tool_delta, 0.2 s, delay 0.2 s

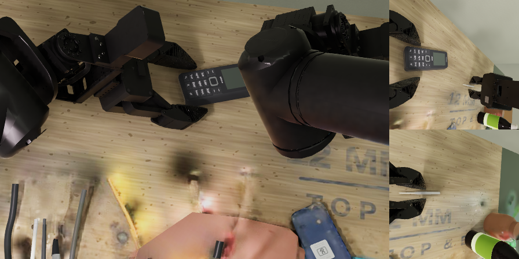R 314 838 384, 55 84 -3, -6 0 -100, 19. L 78 839 427, 78 59 21, 22 5 -97, 67. Camera 853, 8 92 40, 100 -9 0

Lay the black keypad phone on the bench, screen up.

R522498464500501501507 L547494455501501501508
